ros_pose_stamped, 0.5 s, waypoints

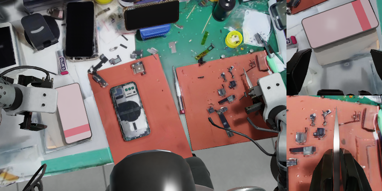R 229 -272 54, 62 13 -77, 21 -98 -1, 8. L 251 226 98, -9 -36 -93, -98 21 1, 81. Camera 110 18 910, 17 -2 -99, -13 -99 0
right_pose: {position: {x: 0.2291, y: -0.2723, z: 0.0541}, orientation: {x: -0.937, y: -0.096, z: -0.334, w: 0.037}}
right_gripper: {position: 0.0076}
left_pose: {position: {x: 0.2512, y: 0.2263, z: 0.0983}, orientation: {x: 0.619, y: -0.762, z: 0.114, w: 0.152}}
left_gripper: {position: 0.0811}

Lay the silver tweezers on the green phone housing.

right_pose: {position: {x: 0.2452, y: -0.1615, z: 0.0634}, orientation: {x: -0.867, y: -0.364, z: -0.312, w: 0.136}}
right_gripper: {position: 0.0000}
left_gripper: {position: 0.0818}
